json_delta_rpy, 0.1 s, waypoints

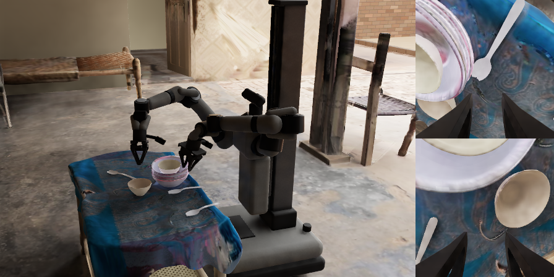R 545 -9 109, 10 31 -94, 25 91 33, 39. L 372 120 117, 22 -15 -96, -52 82 -24, 30. Base. Camera 785 1735 846, -28 -90 -34, -96 30 0

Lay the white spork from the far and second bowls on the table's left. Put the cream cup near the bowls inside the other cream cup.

{"right": {"position": {"x": -2.0, "y": 13.3, "z": 0.2}, "rotation": {"roll": 0.7, "pitch": -0.1, "yaw": 1.4}, "grip": 0.44}, "left": {"position": {"x": 0.1, "y": 9.1, "z": -1.3}, "rotation": {"roll": -1.9, "pitch": 0.1, "yaw": 1.2}, "grip": 0.35}}
